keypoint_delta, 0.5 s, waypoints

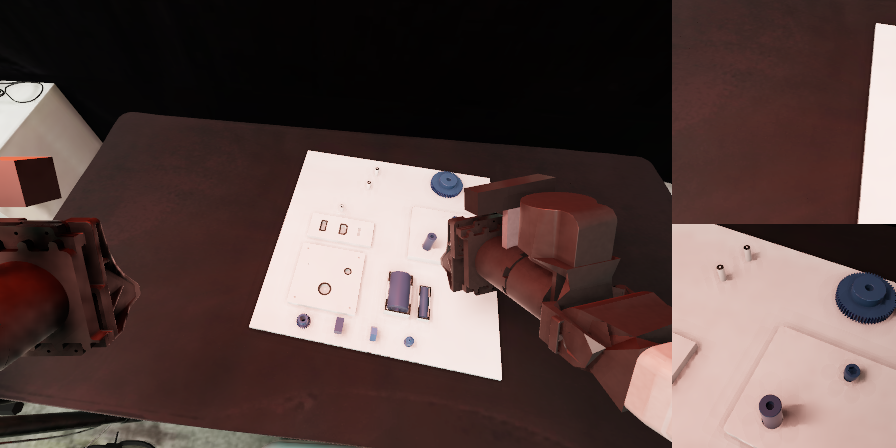R 189 451 215, -18 64 75, 97 0 23, 39. L -214 315 112, -2 67 74, 100 1 2, 25. Camera 528, 1 85 53, 100 -1 0

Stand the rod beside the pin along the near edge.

R480480551493496499501494504 L500500500505500500496500500
